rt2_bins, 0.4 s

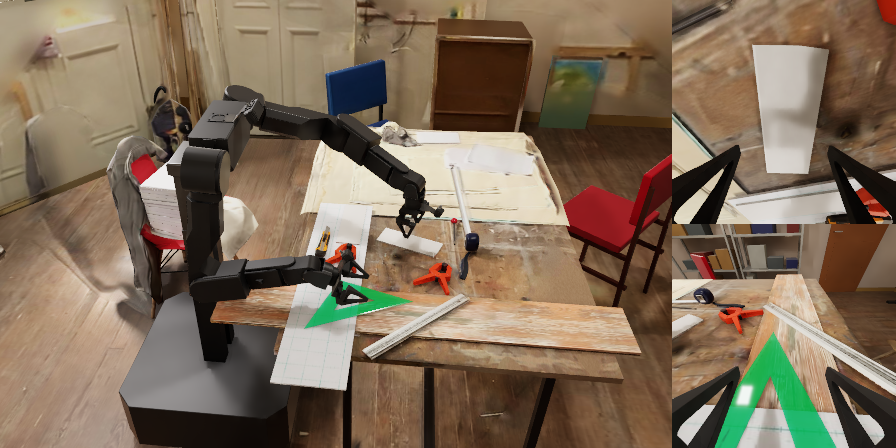R 444 -217 88, 94 3 -35, 3 -100 -2, 99. L 583 146 62, 2 0 -100, -36 -93 -1, 98. Camera 502 -1548 1223, -9 82 -56, 99 11 0

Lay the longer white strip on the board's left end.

0 128 128 128 128 128 128 2 130 128 114 129 127 129 0
